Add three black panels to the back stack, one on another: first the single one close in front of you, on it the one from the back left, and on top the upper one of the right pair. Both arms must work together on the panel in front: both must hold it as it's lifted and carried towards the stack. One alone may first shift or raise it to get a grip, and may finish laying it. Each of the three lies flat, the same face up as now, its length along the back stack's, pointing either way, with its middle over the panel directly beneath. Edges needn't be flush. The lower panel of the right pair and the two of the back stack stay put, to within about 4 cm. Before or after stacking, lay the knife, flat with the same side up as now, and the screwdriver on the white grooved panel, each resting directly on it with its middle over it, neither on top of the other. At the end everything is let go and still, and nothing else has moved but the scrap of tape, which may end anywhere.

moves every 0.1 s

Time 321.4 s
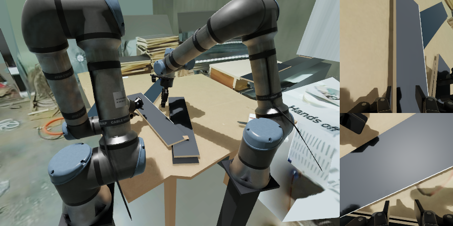C532 R490633482483595475491523597040 L459632464529564571562431536040

R499499499489520502500 L498503499505497499500
R498499499486524502500 L499502500503498500500
R498499499484527503500 L499501500
R497499499483528503500
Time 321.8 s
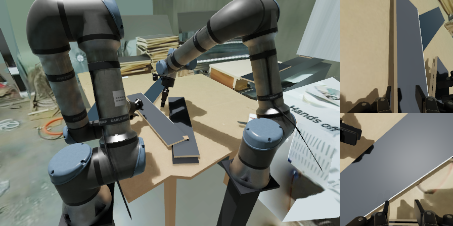C532 R490633481477593470505531595040 L459633464528561574561429535040

R497499498483528503500
R497500499483528503500
R497500499483529503500
R498501498482529503500
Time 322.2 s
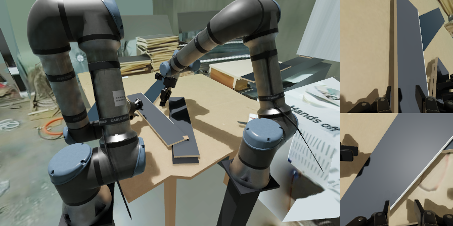C532 R489632481466587464528546584040 L458633464527561574561429535040

R498502499482529503500
R498502499482529503500
R497503499482529502500
R497503499483529502500
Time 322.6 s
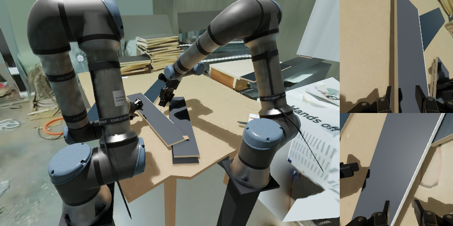C532 R488632481454580461545558567040 L458633464527561574561429536040

R497503499483529502500
R498503499483529503500
R498504499482529503500
R499503499486522502500
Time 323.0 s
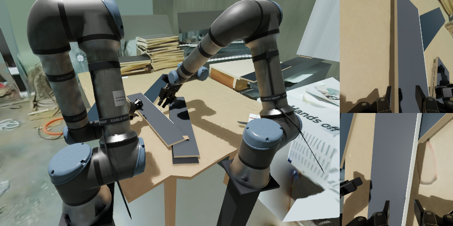C532 R487633481444574463558567546040 L458633464527561574561429536040

R500503499490515502500
R500502499494508501500
R500502500497504500500
hold
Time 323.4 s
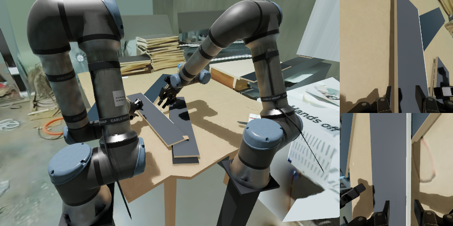C532 R487633480439571464561570536040 L458633464527561574561429536040

R501502500
R501502500
hold
hold
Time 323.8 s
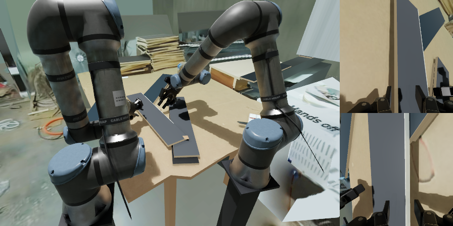C532 R487633481439571464562570535040 L458633464527561574561429535040

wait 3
R496504498 L504504502
R493508495 L508508504
R489511494 L511513506
R487513492 L512515507
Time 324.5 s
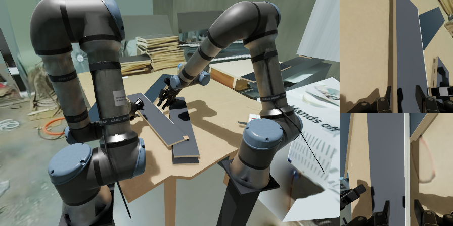C532 R486635480439571464561570536040 L460634465527561574561429535040

R487514492 L513516507
R487513492 L512515507
R488512493 L511514506
R489511494 L510513505
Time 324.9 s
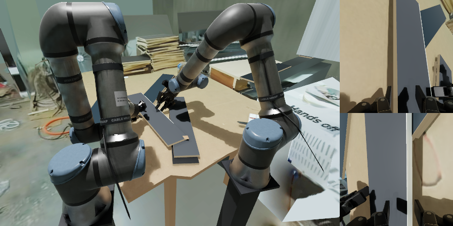C532 R483638478439571464561570536040 L463637467527561574561429535040

R490510494 L509512505
R491509495 L508510504
R494506496500500500460 L506507503499500500460
R496504498500500500460 L504505502499500500460
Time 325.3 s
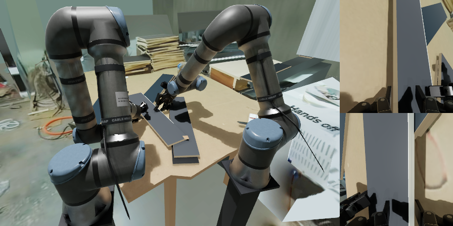C532 R481640477439571464561570536040 L464639468527561574561429535040

R498502499500500500460 L502503501499500500460
R498501499 L501503500
R498500499500500501470 L502502500500500499469
R500499499500500501471 L501501498500501499475
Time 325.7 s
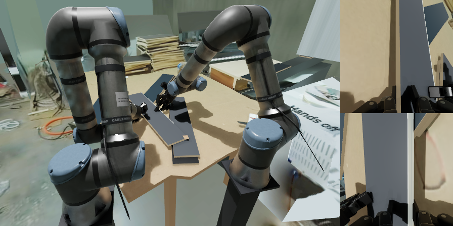C532 R481641477439571464562570536030 L464640468527562574561430536025

R500499499500500501471 L501502498500500499475
L501501498500500499475
L500501499
L500501499
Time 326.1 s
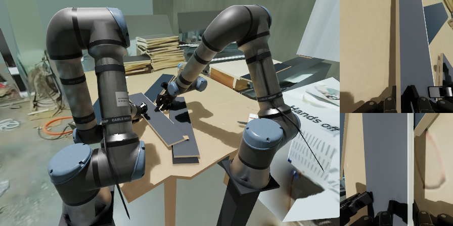C532 R481641477439571464561571536029 L464640468527561574561429536025

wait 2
R499486500 L500489499
R499474500 L500476499
R499474500 L500476499
R499478501 L500480500
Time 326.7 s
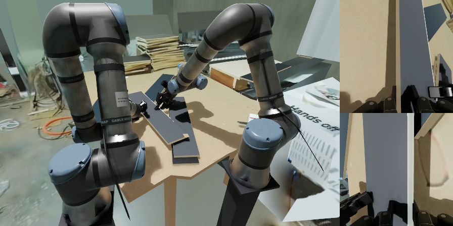C532 R481637477439571464561571535029 L464637467528561574561429536025

R499486501 L500487500
R499491501 L500493500
R499495501 L500497500
R499497501
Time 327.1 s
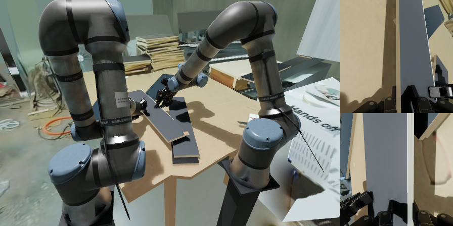C532 R481635477439571464561571535029 L464634467528561574561429536025

hold
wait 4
R499501505500501500490 L500499505500502501490
R500501510500502500490 L500499511500503501490
R501502515500504500490 L500498517500505501490
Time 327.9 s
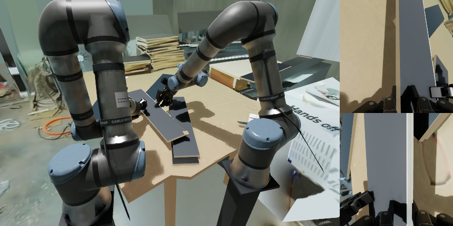C532 R482634478439571465562571535028 L464634468528561574561429535026

R501503515500504500490 L500497518500505500490
R501504516500505500490 L500498520500505500490
R501504517500505500490 L500498521500505500490
R501504519500505500490 L500498523500505500490
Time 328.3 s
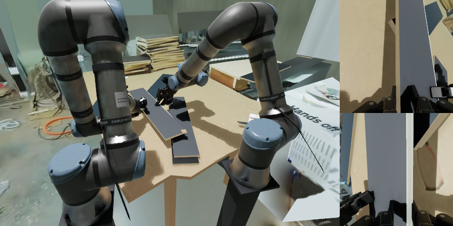C532 R482633482438571467563571533027 L464634473531561573563429533026

R501504520500505500490 L500498524500506500490
R501504521500506500490 L500498525500506500490
R501505521500506500490 L500498525500506500490
R501505518500505500490 L500499522500505500490
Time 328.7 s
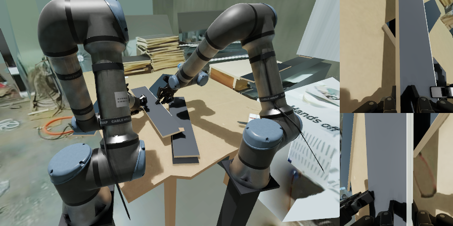C532 R482633487436571470564571530027 L464634479534561571564429530026

R501505518500505500490 L500499522500505500490
R501505518500505500490 L500499522500505500490
R501505519500505500490 L500499523500506500490
R501505520500506500490 L500499524500506500490
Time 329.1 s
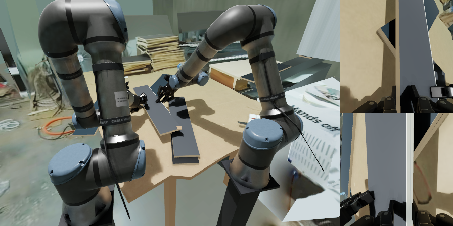C532 R482633491435571473565571527027 L464634484537561570565429528026

R501505520500506500490 L500499525500506500490
R501505521500506500490 L500499525500506500490
R501505518500505500490 L500499522500506500490
R501505518500505500490 L501499522500506500490
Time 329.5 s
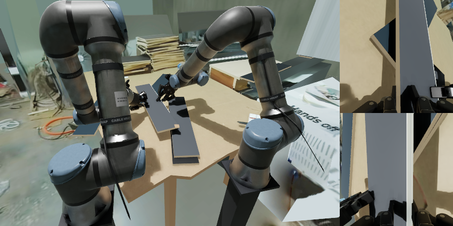C532 R483633496433571476566571524027 L464634490541561568566429524026

R501505518500505499490 L501499522500506500490
R501506519500505499490 L501499523501506500490
R501506520500506499490 L501499524501506500490
R500506521500506500490 L500499525501506500490
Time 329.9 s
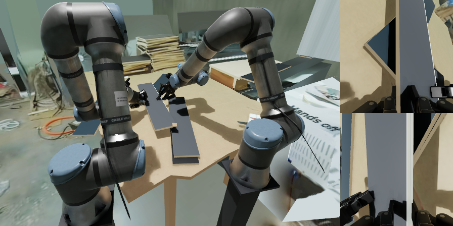C532 R483633500433571479568571521027 L464634495544561566567429521026

R501506521499506500490 L501499525500506500490
R500506518499505500490 L501499522500505500490
R501506518499505500490 L501499522500505500490
R501506518500505500490 L501499522500505500490
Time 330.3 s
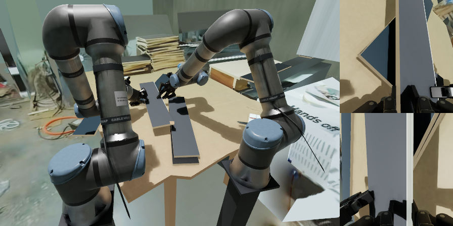C532 R483633505432571482568571518027 L464634500547561564568429518025

R501506519500506500490 L501499523500506500490
R501506520500506500490 L501499524500506500490
R501506521500506500490 L501499525500506500490
R501506521500506499490 L502499525500506500490
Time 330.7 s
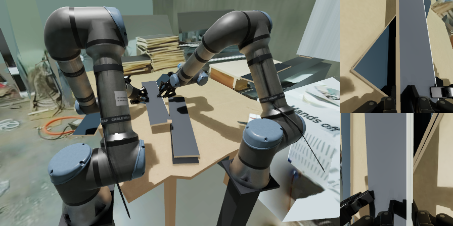C532 R483633509431571485569571515027 L464634505549561562569429516025

R501506518500505499490 L502499522500506500490
R501506518500505499490 L502499522500506500490
R501506518500505500490 L502499522500506500490
R501506519500506500490 L502499523501506501490
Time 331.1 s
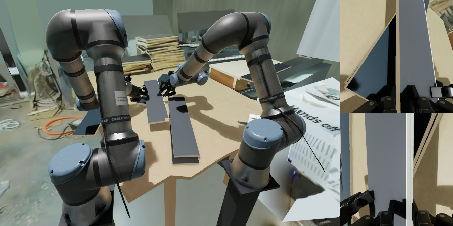C532 R483633514430571488570571512027 L464634511552561559569429513025

R501506520500506500490 L502499524501506501490
R500506521500506500490 L502499525501506500490
R500506521500506500490 L502499525500506500490
R500506519500505500490 L502499522500506500490
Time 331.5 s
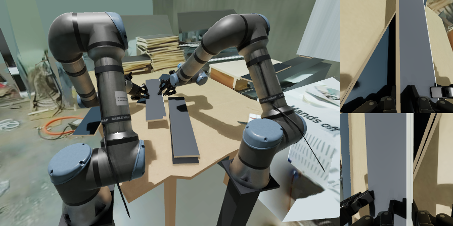C532 R484633519430571492570571508027 L464634517555561557570429509025

R501506518500505500490 L502499522500506500490
R501506518500505500490 L502499522500506500490
R501506519499505500490 L503499523500506500490
R501506520499506500490 L503499524500506500490
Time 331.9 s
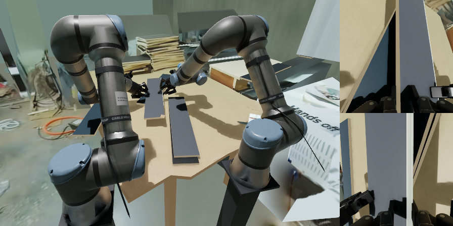C532 R484633523429571494570571506027 L464634522557561555570429506025

R500506520499506499490 L502499524500506500490
R500506521500506499490 L502500525500506500490
R500506518500505499490 L502500522500505500490
R500506518500505500490 L503500522500506500490
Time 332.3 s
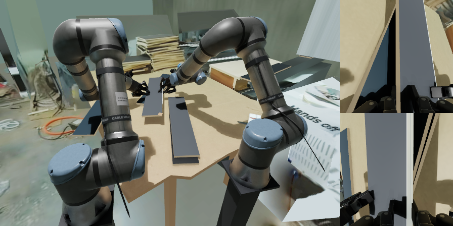C532 R484633528429571497571571502027 L464634528560561552571429503025

R500506519500505500490 L503499522500506500490
R500506519500506500490 L503499523500506500490
R500506520500506500490 L503499524500506500490
R500506520500506500490 L503499524500506500490
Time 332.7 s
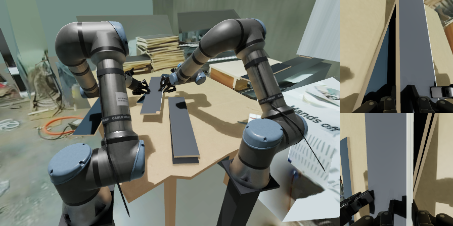C532 R484633533429571501571571499027 L464634534562561549571429499025

R500506521500506500490 L503499524500506500490
R500506518500505500490 L503499522500506500490
R500506518500505500490 L503499522500506500490
R500506519500505500490 L503499522500506500490
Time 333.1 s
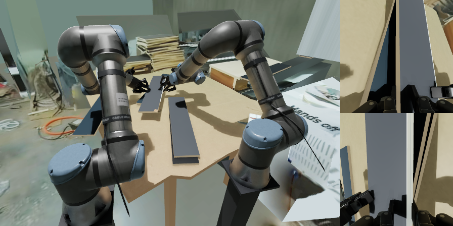C532 R484633538429571504571571495027 L464634539564561546571429496025

R500506519500505500490 L503499523501506500490
R500507520500506500490 L503499523501506500490
R500507520500506500490 L503500524501506500490
R500507520500506500490 L504500524500506500490
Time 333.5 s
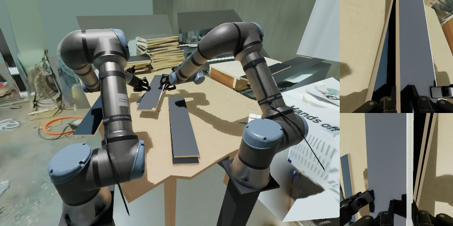C532 R484633542430571508570571492027 L464634545566561543570429492025

R500506518500505500490 L504499522500506500490
R500506519500505500490 L504499522500506500490
R500506519500505500490 L504499522500506500490
R500506519500506500490 L504499523500506500490
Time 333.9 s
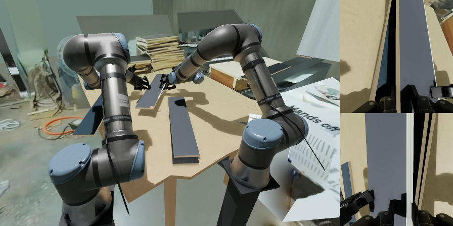C532 R484633547430571511570571489027 L464634550568561540570429489025

R500506520500506500490 L504499523500506500490
R500506520500506500490 L504499523500506500490
R500507520499506500490 L504499524500506500490
R500507518499505500490 L504500521500506500490
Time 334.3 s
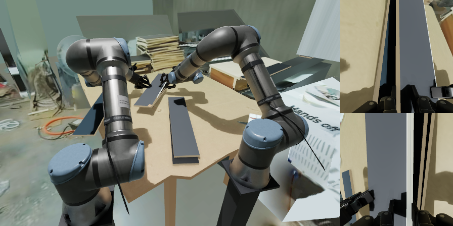C532 R484633552431571514569571486027 L464634556570561537569429486025

R500507519500505499490 L504500521500506500490
R500507519500505499490 L504500522500506500490
R500507519500506499490 L504500522500506500490
R500507520500506500490 L504499523500506500490
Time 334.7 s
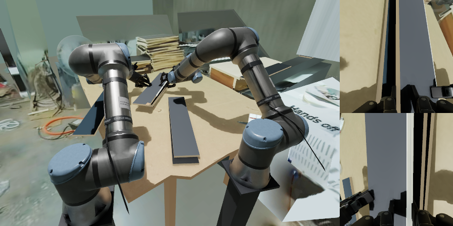C532 R484633556432571517569571483027 L464634561571561534569429483025

R500511515500505500490 L504504517500505500490
R500515510500503500490 L503508512500503500490
R500517506 L503509506
R500517503 L503509503
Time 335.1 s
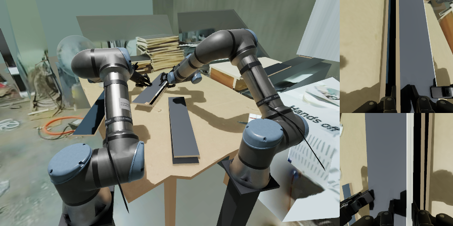C532 R484634559432571519568571481027 L465635565572561532568429481025

R500514502500500500514 L503506501500501500514
R500511501500500500509 L503504500500501500508
R500509501500500500509 L503502500500501500508
R500508500500500500509 L503500500500501500508
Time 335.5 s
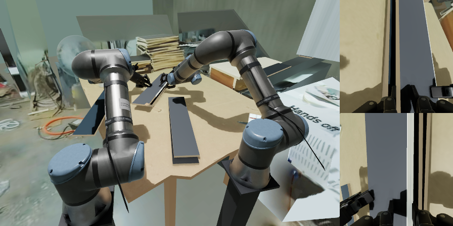C532 R484636559432571519568571481033 L465637565573561531568429481031

R500507500500500500508 L503500500500500500508
R500507500
R499506499 L503500500
R499505499 L503500500
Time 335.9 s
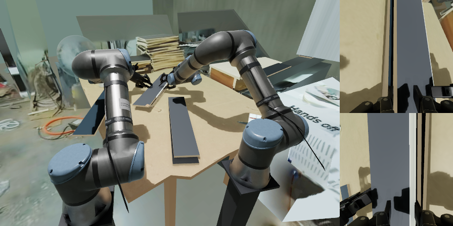C532 R484636559432571519568571481036 L465636565572561531568429481034

R499505499 L503500499
R499505499 L503500499
R499505499 L503500499
R499504499 L503500499
R499504499 L503500499
R503504498 L499500500
R507504497 L495500501
R512504495 L489500503
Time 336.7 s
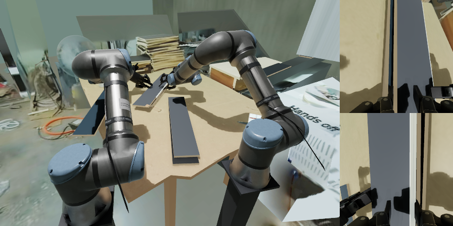C532 R485637559432571519568571481036 L465637565572561531568429481034

R517503495 L484499505
R517501496 L482499505
R517478496500500500540 L483478505500500500495
R517456495500500500540 L484455505500500500495
